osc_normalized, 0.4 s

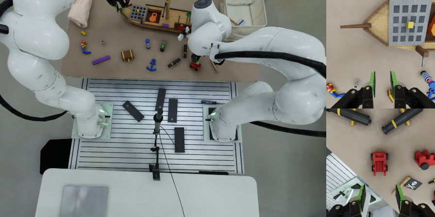R 285 -224 101, -10 -14 -99, 83 -55 0, 58. L 539 223 160, 0 -1 -100, -16 -99 1, 30. Camera -240 -26 1003, 25 0 -97, 3 -100 1

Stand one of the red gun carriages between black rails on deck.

[-0.006, 0.001, -0.097, -0.001, 0.003, 0.008, -0.34, -0.451, 0.474, 0.280, 0.002, 0.001, -0.010, 0.30]
